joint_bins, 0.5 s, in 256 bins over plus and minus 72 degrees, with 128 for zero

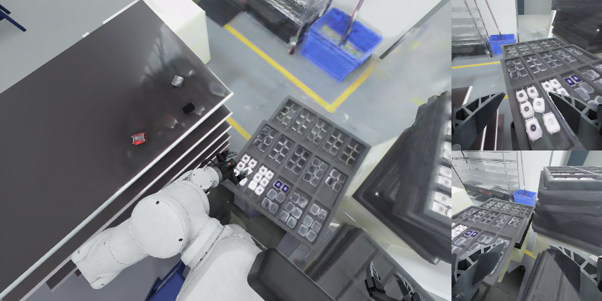R joints -131 -76 151 -121 10 28 70, 252 -415 252, 76 29 -58, 35 -94 0, 79. L joints 150 -72 -95 -134 -9 20 -8, 251 189 140, 75 -24 -62, -30 -96 1, 79. Camera 93 144 939, 19 16 -97, 65 -76 0

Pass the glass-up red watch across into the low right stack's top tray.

128 128 128 128 128 128 128 255 118 175 84 116 103 161 76 172
